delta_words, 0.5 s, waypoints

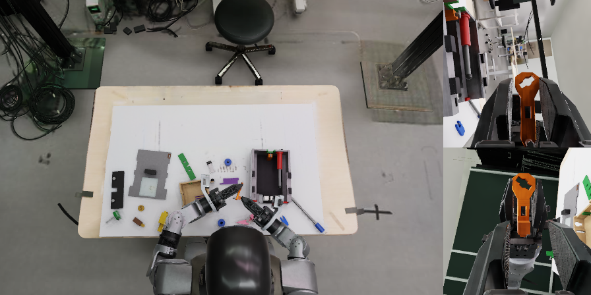R 79 965 142, -75 -11 66, -3 99 13, 30. L 62 955 185, 87 -3 48, 5 -99 -13, 21. Camera 1115, 1 95 31, 100 -1 0

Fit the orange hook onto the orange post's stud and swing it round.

R left 12 up 6 away 3 tipaway 1 ccw 1 tipleft 1 open 1 L right 0 tipaway 0 close 21
